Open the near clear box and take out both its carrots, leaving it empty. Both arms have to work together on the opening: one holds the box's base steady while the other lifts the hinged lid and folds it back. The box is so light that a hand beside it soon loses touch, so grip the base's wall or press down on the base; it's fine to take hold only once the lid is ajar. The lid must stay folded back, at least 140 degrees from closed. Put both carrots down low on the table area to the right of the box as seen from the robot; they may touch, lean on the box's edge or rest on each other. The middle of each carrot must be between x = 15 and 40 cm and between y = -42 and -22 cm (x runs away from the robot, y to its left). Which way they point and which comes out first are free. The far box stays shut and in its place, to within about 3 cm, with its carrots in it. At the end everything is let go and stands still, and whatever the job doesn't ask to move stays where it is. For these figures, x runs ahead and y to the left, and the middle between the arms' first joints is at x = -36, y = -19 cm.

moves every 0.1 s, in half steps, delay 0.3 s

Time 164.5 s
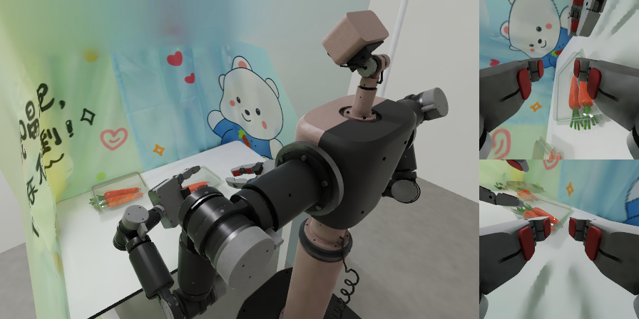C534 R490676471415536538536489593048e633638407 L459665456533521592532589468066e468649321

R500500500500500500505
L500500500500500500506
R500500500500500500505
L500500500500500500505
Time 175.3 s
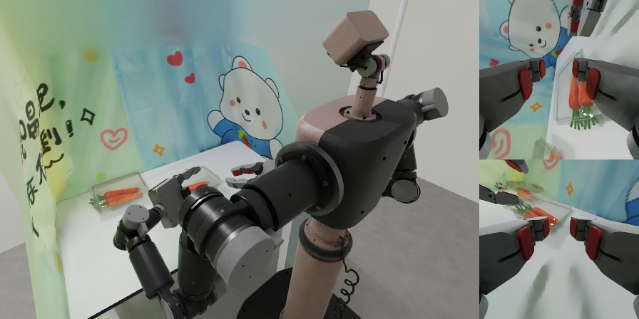C534 R490676472415537538536489593053e633638407 L459665456533522592532589468073e468649321

L500500500500500500508
hold
R500500500500500500507
L500500500500500500509
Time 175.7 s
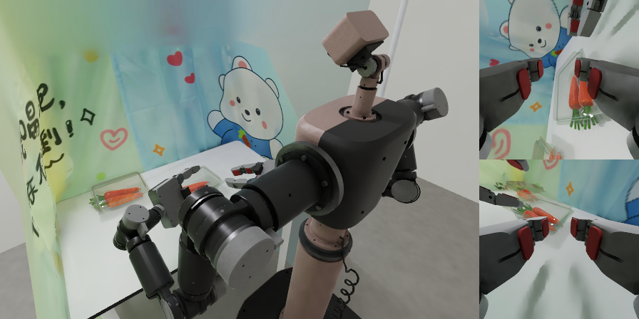C534 R490676472415537538536489593044e633638407 L459665456533522592532589468070e468649321

hold
R500500500500500500507
L500500500500500500509
hold
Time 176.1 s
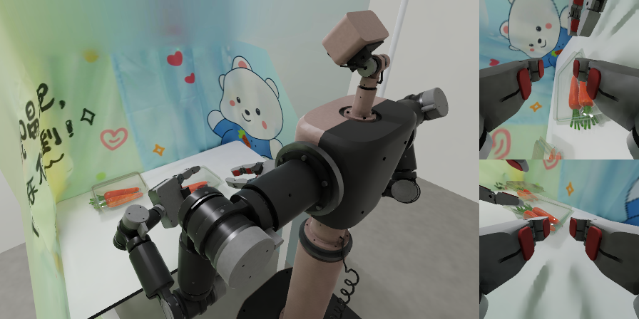C534 R490676472415537538536489593053e633638407 L459665456533522592532589468065e468649321

hold
L500500500500500500507
R500500500500500500507
hold
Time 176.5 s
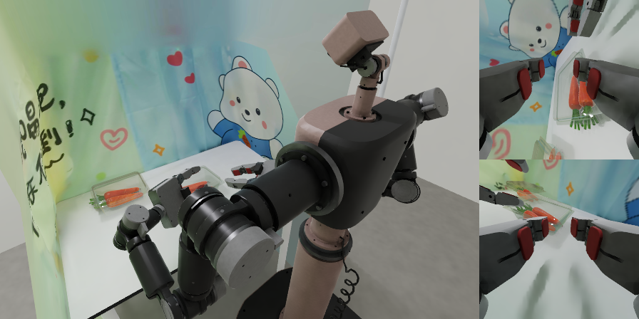C534 R490676472415537538536489593044e633638407 L459665456533522592532589468074e468649321

hold
R500500500500500500508
L500500500500500500506
hold
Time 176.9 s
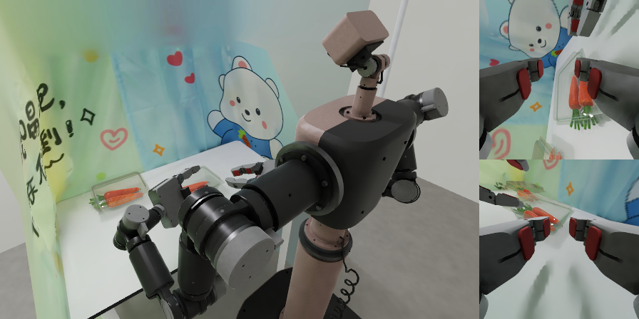C534 R490676472415537538536489593053e633638407 L459665456533522592532589468064e468649321

hold
L500500500500500500509
R500500500500500500507
hold
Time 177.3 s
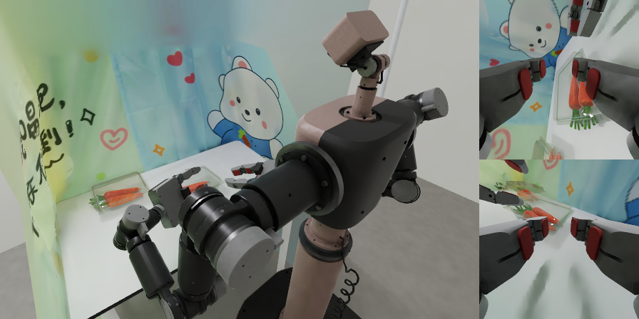C534 R490676472415537538536489593048e633638407 L459665456533522592532589468068e468649321

L500498500500500500510
R500500500500500500508
hold
L500500500500500500508
